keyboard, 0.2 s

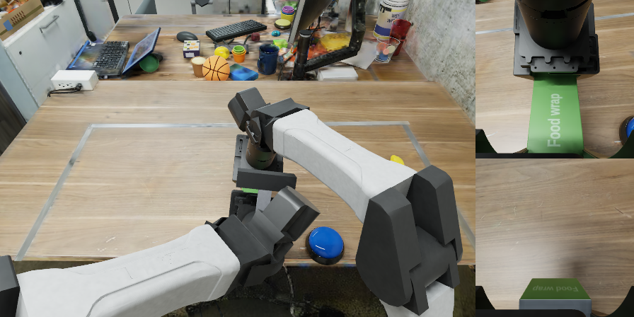R 36 545 424, -5 91 42, 99 8 -6, 50. L 29 532 307, 0 59 80, 99 9 -7, 50. Camera 649, 0 73 69, 100 0 0

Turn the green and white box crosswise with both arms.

R> d8 w16 e8 j3 x42 L> a7 r1 w19 e8 j3 x43
